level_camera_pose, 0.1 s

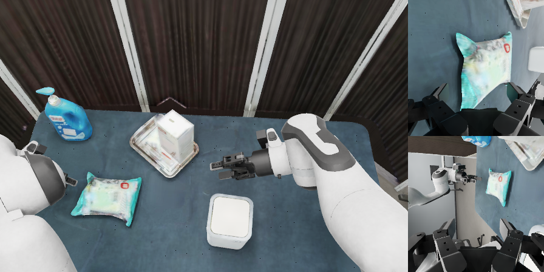R 53 831 355, -93 38 -4, 37 93 2, 66. L -467 1049 392, 72 68 -14, 67 -73 -12, 85. Camera 1129, 1 87 49, 100 -1 0
R513708339407538496537593502066 L383762348572568486567427488085

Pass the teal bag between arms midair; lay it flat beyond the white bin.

R513708339407538496538593501066 L384769348
